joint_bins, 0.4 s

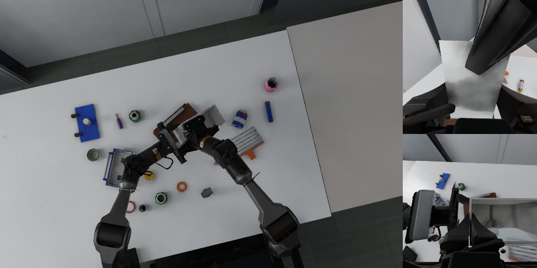R joints 27 103 -91 19 45 -1, 435 -53 221, 46 43 -78, 35 -89 -29, 3. L joints -25 122 -80 75 -46 -51, 446 -56 161, 35 -89 -28, -94 -34 -10, 76. Camera 237 -64 1499, 15 -3 -99, -22 -98 0

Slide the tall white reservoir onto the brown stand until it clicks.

128 128 128 127 127 130 36 128 128 130 127 128 130 89
